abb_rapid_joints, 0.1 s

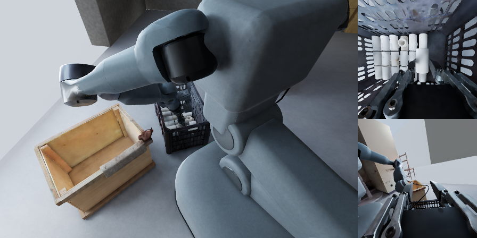R joints -33 21 -31 93 77 22 -63, 393 -125 483, 15 99 7, 98 -14 -15, 48. L joints 6 -50 80 -103 -17 35 23, 278 31 122, 1 -33 -95, -96 26 -10, 33. Camera -273 395 906, 56 -34 -75, -52 -85 -1
T_ROB_R: MoveAbsJ [-32.8,20.7,-30.9,92.5,77.3,22.2,-63.2], vmax, fine, tool0;
T_ROB_R: g_MoveTo 47.6;
T_ROB_L: MoveAbsJ [5.9,-50.3,80.4,-102.9,-16.9,35.3,22.9], vmax, fine, tool0;
T_ROB_L: g_MoveTo 32.8;

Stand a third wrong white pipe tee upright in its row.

T_ROB_R: MoveAbsJ [-32.8,20.6,-30.9,92.6,77.3,22.2,-63.2], vmax, fine, tool0;
T_ROB_R: g_MoveTo 48.2;
T_ROB_L: MoveAbsJ [6.1,-51.2,81.6,-101.0,-17.5,34.2,21.7], vmax, fine, tool0;
T_ROB_L: g_MoveTo 21.6;
